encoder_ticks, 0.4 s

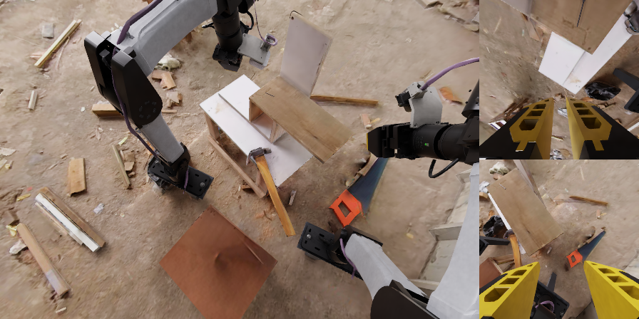R joints 1 62 77 -77 -18 -29, 224 -210 261, 43 33 -84, 57 -82 -3, 62. L joints -13 90 95 -81 -4 70, 312 206 225, 25 2 -97, -96 -13 -25, 17. Camera -120 -33 692, 34 19 -92, 44 -90 -3
2061,2756,2922,1170,1840,1723,62,1900,3077,3127,1128,1998,2843,17

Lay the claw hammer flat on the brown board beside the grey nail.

2145,2717,2853,1218,1784,1662,62,2011,3037,3098,1166,2035,2911,18
